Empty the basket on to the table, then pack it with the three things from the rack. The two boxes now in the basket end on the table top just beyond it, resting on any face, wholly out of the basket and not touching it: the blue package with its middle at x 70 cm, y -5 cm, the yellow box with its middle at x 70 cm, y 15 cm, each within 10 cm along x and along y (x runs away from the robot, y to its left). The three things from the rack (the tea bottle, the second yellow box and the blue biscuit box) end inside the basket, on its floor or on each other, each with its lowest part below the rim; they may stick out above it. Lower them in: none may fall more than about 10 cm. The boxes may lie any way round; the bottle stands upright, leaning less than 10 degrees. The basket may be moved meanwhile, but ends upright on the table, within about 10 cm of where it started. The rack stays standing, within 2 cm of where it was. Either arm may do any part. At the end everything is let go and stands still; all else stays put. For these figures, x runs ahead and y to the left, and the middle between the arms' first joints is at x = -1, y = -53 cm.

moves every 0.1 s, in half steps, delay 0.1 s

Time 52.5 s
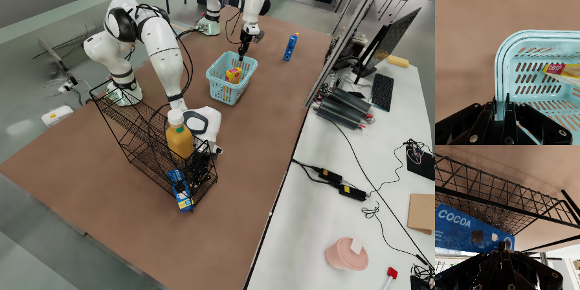C554 R492707330476564427596503472000e443592444 L559682549496600492454491412018e545579667

R479516489496530498500
R477516493496530498500
R472514501494528499500
R469514507494528499500
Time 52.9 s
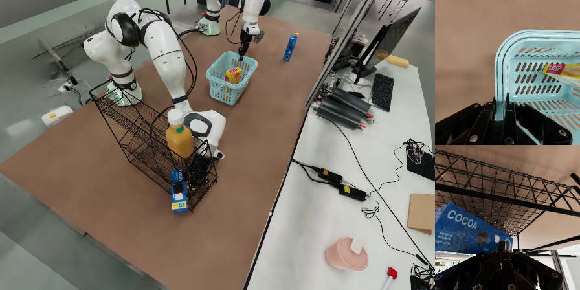C554 R489708328467562429592503460000e444595444 L559682549496600492454491412018e545579667

R470514512494526499500
R472512512496524498500
R479512508498518497500
R487510506498512497500
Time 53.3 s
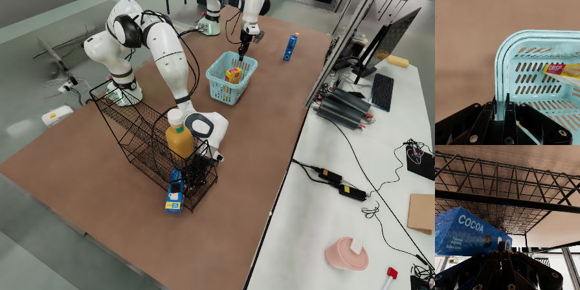C554 R485708329459560431587503451000e445597444 L559682549496600492454491412018e545579667

R496502512498510497500
R504494521498508497500
R518474545498508497500
R530454568500508496500
